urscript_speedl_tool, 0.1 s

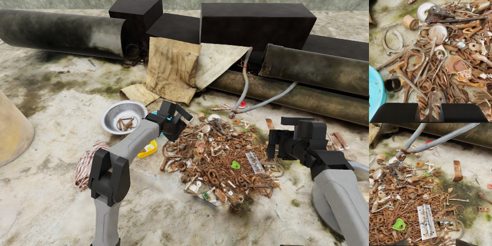R 350 617 377, 2 67 74, 100 0 -2, 74. L -47 734 522, 41 80 43, 66 7 -75, 3. Camera 848, -1 76 64, 100 1 0

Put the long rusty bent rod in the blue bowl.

speedl(in_tool([0.000, 0.000, 0.000, 0.00, 0.00, 0.00]), a=5) # right
rq_move(0) # right
speedl(in_tool([0.005, -0.143, 0.018, 0.17, 0.12, -0.32]), a=5) # left
rq_move(255) # left
